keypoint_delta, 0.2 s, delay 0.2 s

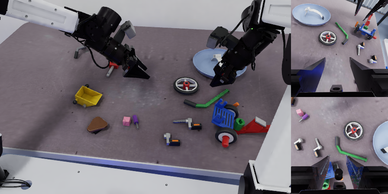R 194 429 554, -38 90 21, 52 2 85, 38. L -8 444 619, 78 63 -3, 12 -20 -97, 58. Camera 550, -1 66 75, 100 1 0

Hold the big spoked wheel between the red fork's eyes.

R446516547517511501536510498 L489499516498518526463523526
